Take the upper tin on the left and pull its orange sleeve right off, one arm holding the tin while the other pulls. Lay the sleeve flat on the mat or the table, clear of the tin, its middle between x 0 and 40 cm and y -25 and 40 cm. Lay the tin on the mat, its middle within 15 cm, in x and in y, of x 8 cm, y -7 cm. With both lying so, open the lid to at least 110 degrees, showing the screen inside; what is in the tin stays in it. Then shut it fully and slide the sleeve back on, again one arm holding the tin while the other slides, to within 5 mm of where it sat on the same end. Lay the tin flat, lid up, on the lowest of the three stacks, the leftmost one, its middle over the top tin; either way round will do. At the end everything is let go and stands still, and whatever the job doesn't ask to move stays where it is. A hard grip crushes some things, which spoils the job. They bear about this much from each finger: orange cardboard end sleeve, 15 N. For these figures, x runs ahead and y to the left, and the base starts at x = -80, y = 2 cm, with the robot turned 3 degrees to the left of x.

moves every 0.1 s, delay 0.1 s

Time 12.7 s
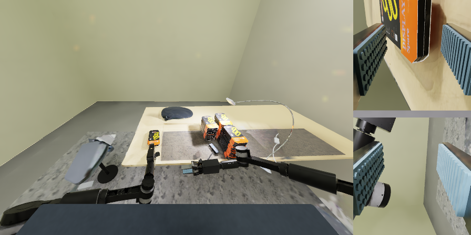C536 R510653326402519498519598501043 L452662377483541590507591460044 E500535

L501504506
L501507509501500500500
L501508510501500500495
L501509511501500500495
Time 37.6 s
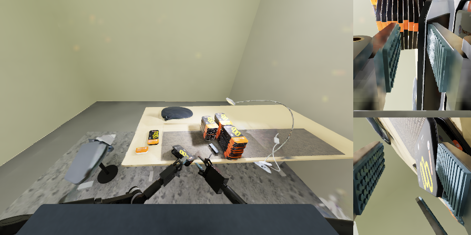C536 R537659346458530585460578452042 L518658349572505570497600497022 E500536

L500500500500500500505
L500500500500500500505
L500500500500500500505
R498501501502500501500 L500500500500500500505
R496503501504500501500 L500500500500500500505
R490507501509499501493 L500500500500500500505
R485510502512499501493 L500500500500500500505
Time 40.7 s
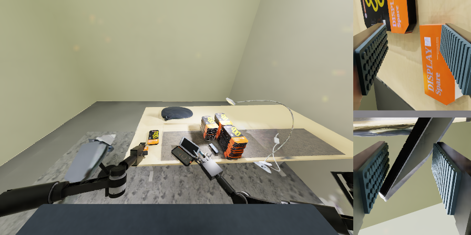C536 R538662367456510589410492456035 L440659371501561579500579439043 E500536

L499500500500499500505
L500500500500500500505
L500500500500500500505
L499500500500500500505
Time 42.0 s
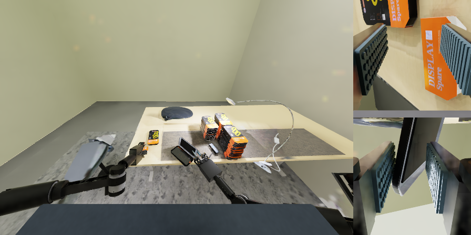C536 R533656363456510589411508455025 L438659372500562579500579438043 E500536

R491502484510498478495 L500499500500500500505
R490504484511497476500 L500500500500500500505
R490506486510496476500 L500500500500500500505
R491508488508496475500 L500500500500500500505
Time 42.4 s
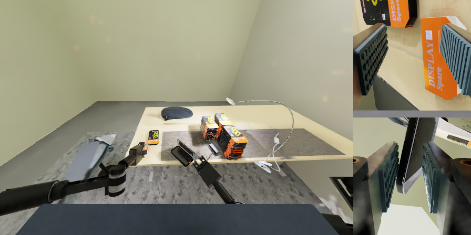C536 R530657356456511589423546456020 L438659372500562579500579438043 E500536

R491509490505496474500 L500499500500500500505
R491510491502496474500 L500500500500500500505
R493511492500495474500 L500500500500500500505
R494512493499494474500 L500499500500500500505
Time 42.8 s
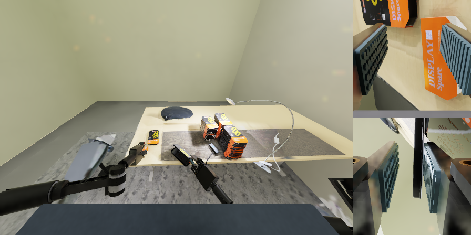C536 R525661352456522587452576457019 L438659372500562579500579438043 E500536

R499510492499494477500 L500500500500500500505
R503508489499494481500 L500500500500500500505
R506505484501497486500 L500500500500500500505
R508502479504500489500 L500500500500500500505
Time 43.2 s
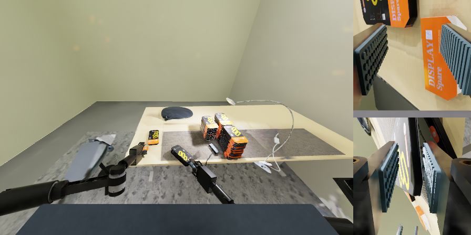C536 R525665347459536584484587454019 L438659372500562579500579438043 E500536

R501501476509503489514 L500500500500500500505
R492499475514505490514 L500500500500500500505
R486498479515505490521 L500500500500500500505
R481498483514505490513 L500500500500500500505
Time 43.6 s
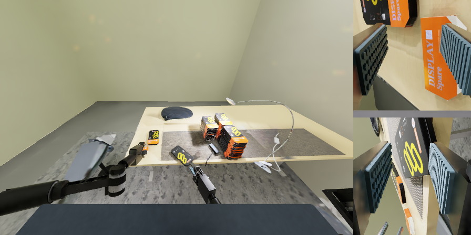C536 R525665338469528591498595470033 L438659372500562579500579438043 E500536

R486499489509504494509 L500499500500500500505
R492500494504502497500 L500500500500500500505
R497499497 L500500500500500500505
L500500500500500500505
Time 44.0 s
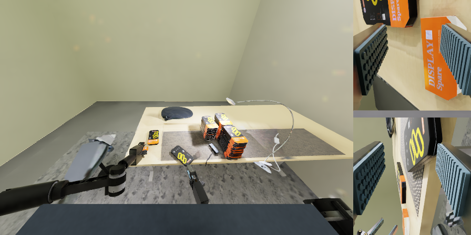C536 R520664334475519595505598481042 L438659372500562579500579438043 E500536

L500500500500500500505
L500500500500500500505
R499502501501500501500 L497500504500499501505
R499504502503499501500 L495501509500499501505
R498508504506499501500 L489502519500497501500
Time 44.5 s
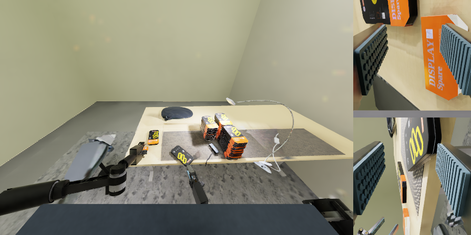C536 R520665334475518595504598483042 L437659373499562579500579438043 E500536

R496512506509499502500 L484503527500495502500
R495514509509499502495 L482506531501494503496
R494514511509499502495 L482508532500495503500
R495510514507499501493 L486511523500496502500
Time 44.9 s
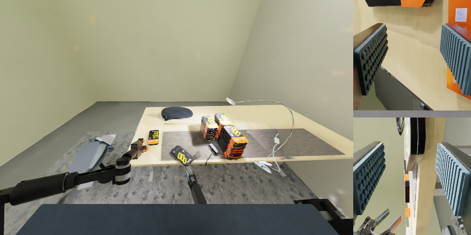C536 R519671337473506596501600494040 L430661384491561578502579438042 E500536

R493505517504500501500 L491514514500497501506
R494502518502500500492 L497513499
R495499516500500500492 L500510487
R497499512500500500490 L501505476
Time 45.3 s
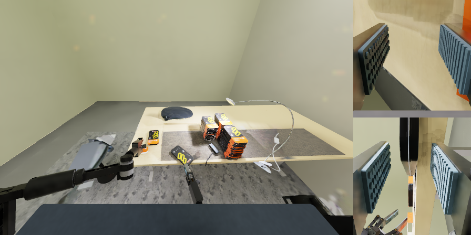C536 R517673344473500596500600500030 L428666388487561578502579439040 E500535

R498500508 L501502469
R499500504500500500486 L501502466
R499500501500500500486 L501501465
R500500500500500500489 L501501467
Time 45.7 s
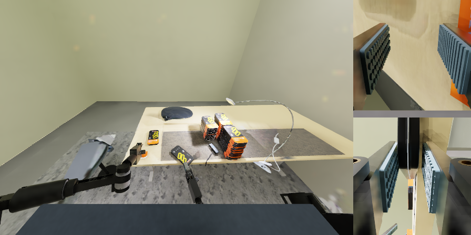C536 R516673347473500596500600500017 L429666376488561579503579439039 E500536

R500499500500500501491 L500501470
R501494498500500500494 L500500477501500500500
R501489497500500500495 L501499484
R499485495500495500490 L500494490506500501500
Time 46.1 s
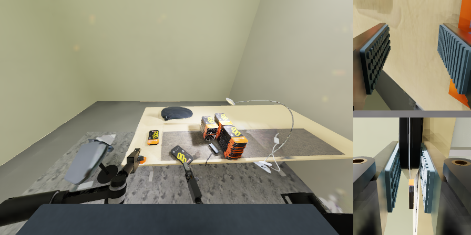C536 R515671346472500596500600500014 L429666364488560579503580440039 E500536

R497483492500491500490 L500489494511501501500
R495488490500484500490 L501487487516503500500
R493493488500478500490 L501486480520503499500
R493498488501474498490 L502493466518504500500
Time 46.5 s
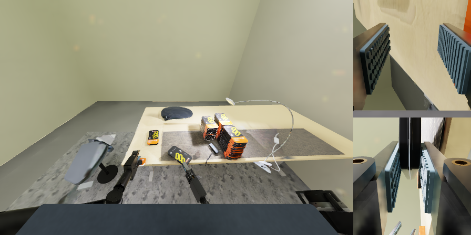C536 R513666342455500589498600499014 L429661359489544589502590456039 E500536

R492499488501472498490 L503497457515505500500
R491499487501471498490 L504504458511504501507
R491498488502471498490 L503510463508502501500
R491498488503472499490 L502512473506501500500
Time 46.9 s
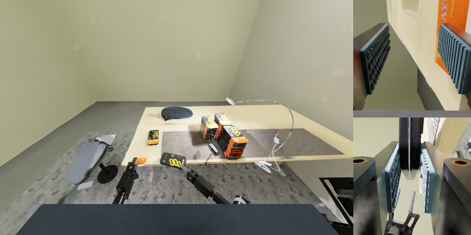C536 R508665336422500562498600497014 L430661343494524597500597476039 E500536

R490498488502472499490 L501513483504501500500
R488498486502471498490 L501510491
R489498486503471499490 L501505496
R491498489503477499490 L500502499
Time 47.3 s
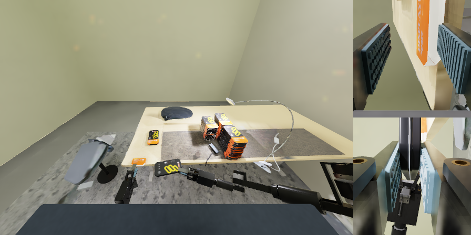C536 R504664330403500524500600497014 L430665337495519598500598481038 E500536

R492499492502482499490
R495498495501489500490
R498499498501495500490
hold
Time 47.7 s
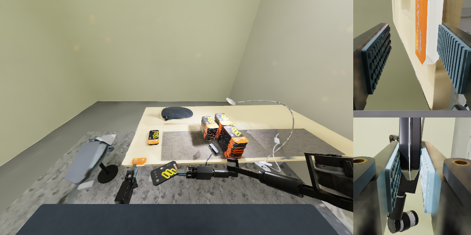C536 R501664327400500502500600500014 L430666337495519598500598481038 E500536

hold
hold
hold
L501496502
L501493503498500500500
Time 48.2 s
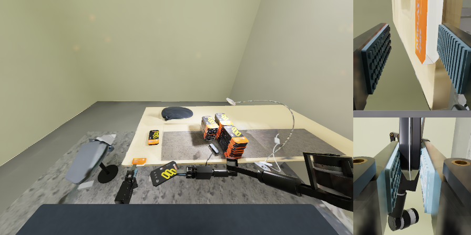C536 R501663327400500501500600500014 L430665337495519598500598481038 E500536

L501489510494500500500
L501485518491500499500
L500486528488500499514
L499489536484500499500
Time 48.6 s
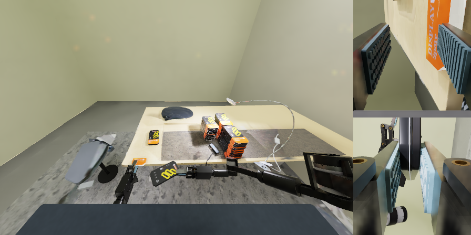C536 R501663327400500501500600500014 L431661343495529595501596471038 E500536

L498494539482496501500
L498499541482493502493
L500508533485491503492
L501511527488490504493
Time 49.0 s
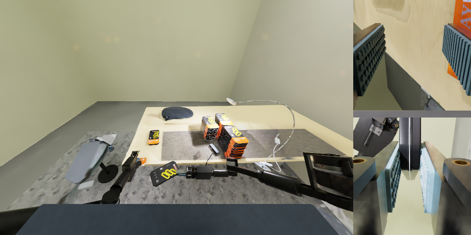C536 R501663327400500501500600500014 L430660359488553584501585447043 E500535

L501513515493493503500
L505514503496497501500
L502510496
L501506491
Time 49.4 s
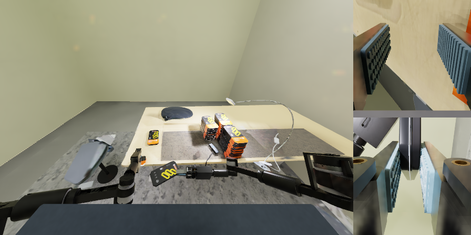C536 R501663327400500501500600500014 L430666364479560577503579439038 E500535

L500502492501500500500
L500498494
L500493496507501500500
L500488498512502500500
